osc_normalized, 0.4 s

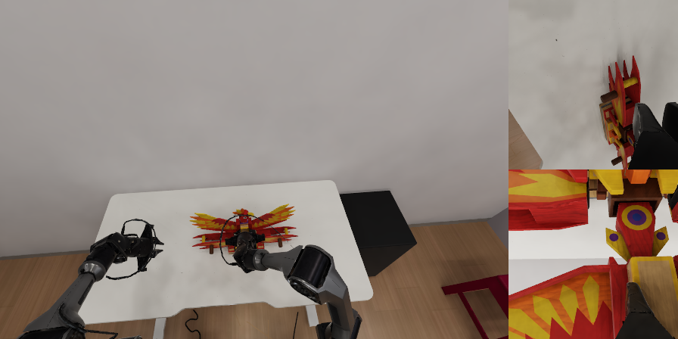R 354 -41 176, 72 1 -70, -2 100 -1, 31. L 292 262 244, 34 -27 -90, 91 -13 39, 15. Camera -61 -56 1073, 63 -4 -77, -8 -100 -1

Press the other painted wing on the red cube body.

[-0.013, -0.002, -0.052, 0.000, 0.000, 0.000, 1.00, 0.000, 0.000, 0.000, 0.000, 0.000, 0.000, 0.71]
